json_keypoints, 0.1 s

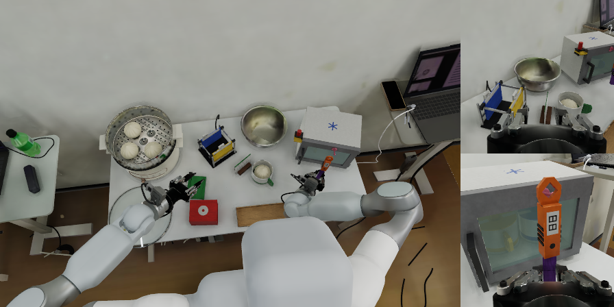R 497 -375 108, 61 -60 -52, -70 -72 1, 19. L 465 156 290, 61 -61 -50, -71 -71 1, 41. Camera 14 57 1409, 43 -3 -90, -11 -99 -2
{"right": {"points": [424.0, -303.4, 170.1, 510.8, -361.5, 108.0, 483.9, -389.4, 108.5]}, "left": {"points": [391.4, 229.7, 349.8, 443.1, 134.4, 290.0, 486.0, 177.4, 289.5]}}

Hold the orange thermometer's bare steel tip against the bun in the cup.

{"right": {"points": [430.3, -325.5, 158.7, 509.9, -390.8, 96.3, 496.2, -405.3, 97.1]}, "left": {"points": [391.2, 229.9, 349.8, 442.6, 134.2, 290.1, 486.1, 177.7, 289.6]}}
